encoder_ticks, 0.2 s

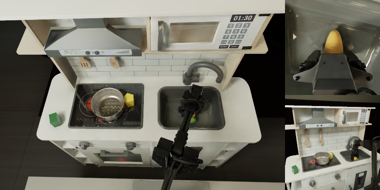R joints -23 25 -5 -1 72 -32, 351 -147 -37, -2 0 -100, 16 -99 -1, 46. Camera 3 -1 724, 50 4 -87, -2 -100 -6
1791,2338,1986,2040,2862,1683,46

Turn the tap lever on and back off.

1783,2286,1949,2061,2880,1678,46
